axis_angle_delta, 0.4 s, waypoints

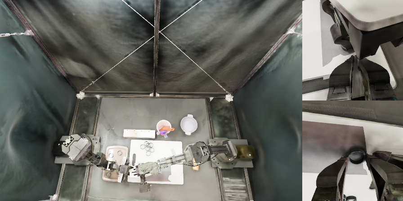R -132 67 22, -1 2 -100, -14 99 2, 31. L -136 107 16, -15 -85 -50, -99 17 0, 0. Camera -219 15 1234, 45 1 -89, 2 -100 0

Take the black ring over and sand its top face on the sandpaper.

right position: 0.7 -5.4 -0.3; rotation: -0.90 -0.34 -0.27 1.0; gripper: 1.4
left position: -0.1 0.4 -0.5; rotation: 0.77 -0.47 -0.42 1.6
